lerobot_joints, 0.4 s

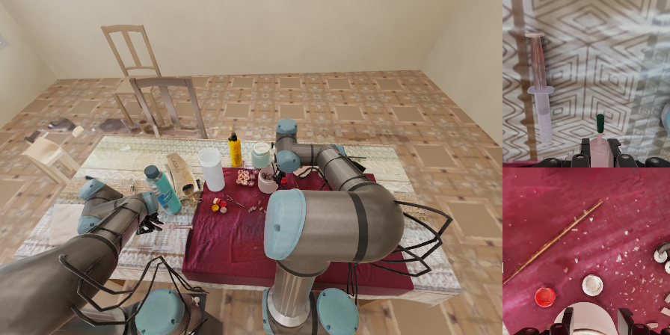R joints 87 -79 108 -119 -90 -62, 528 -141 121, -1 0 -100, -86 50 1, 46. L joints 109 -92 132 -121 -113 111, 318 389 74, -1 -43 -90, 100 0 -1, 20. Camera -78 -31 929, 64 3 -77, 1 -100 -3
{"right_j1.pos": 87.5, "right_j2.pos": -79.3, "right_j3.pos": 107.9, "right_j4.pos": -118.6, "right_j5.pos": -89.9, "right_j6.pos": -62.4, "right_grip.pos": 52, "left_j1.pos": 109.2, "left_j2.pos": -91.7, "left_j3.pos": 131.9, "left_j4.pos": -121.0, "left_j5.pos": -113.4, "left_j6.pos": 111.3, "left_grip.pos": 22}

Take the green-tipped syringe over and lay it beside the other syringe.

{"right_j1.pos": 87.4, "right_j2.pos": -79.1, "right_j3.pos": 107.9, "right_j4.pos": -118.7, "right_j5.pos": -89.8, "right_j6.pos": -62.4, "right_grip.pos": 52, "left_j1.pos": 117.5, "left_j2.pos": -80.7, "left_j3.pos": 128.9, "left_j4.pos": -125.7, "left_j5.pos": -112.0, "left_j6.pos": 120.1, "left_grip.pos": 0}
